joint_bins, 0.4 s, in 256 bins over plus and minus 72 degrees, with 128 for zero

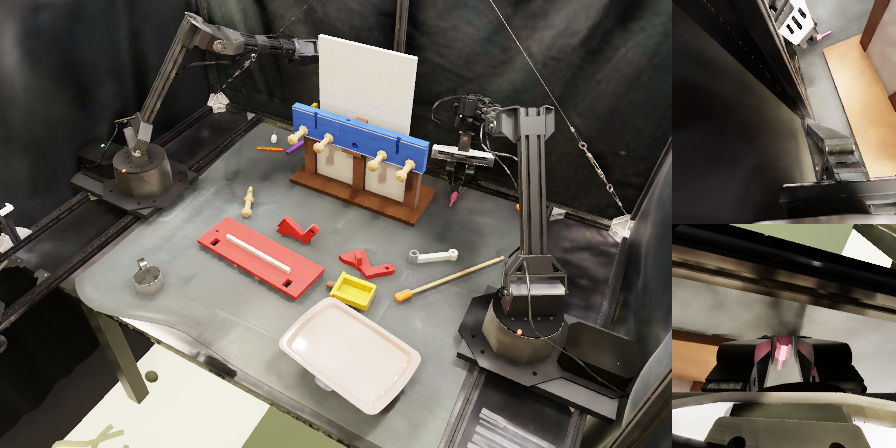R joints -60 44 -21 7 88 16, 372 -215 13, -35 -9 -93, 24 -97 0, 14. L joints 55 35 -18 -48 44 96, 451 19 120, 13 -74 -66, -94 11 -31, 34. Camera -682 -461 855, 64 36 -68, 49 -87 0

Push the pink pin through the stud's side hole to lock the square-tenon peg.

128 125 126 128 134 129 0 129 124 133 127 127 130 143
